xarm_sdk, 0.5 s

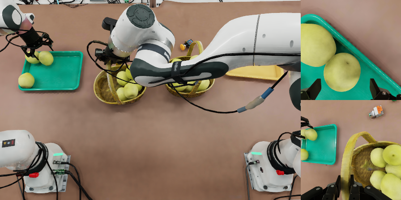R 363 199 278, 19 44 -88, 5 -90 -44, 20. L 547 612 67, -17 -9 -98, 67 -74 -5, 88. Camera -53 20 938, 35 1 -94, -1 -100 -1
right.set_servo_cartesian([362.9, 198.6, 277.6, -153.5, -11.0, -2.1])
right.set_gripper_position(195)
left.set_servo_cartesian([547.3, 611.5, 66.5, -177.2, 11.1, 42.7])
left.set_gripper_position(846)

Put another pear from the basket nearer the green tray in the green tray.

right.set_servo_cartesian([361.0, 195.8, 271.5, -154.3, -10.8, -1.6])
right.set_gripper_position(0)
left.set_servo_cartesian([501.4, 525.7, 84.6, -184.9, 18.5, 41.1])
left.set_gripper_position(847)
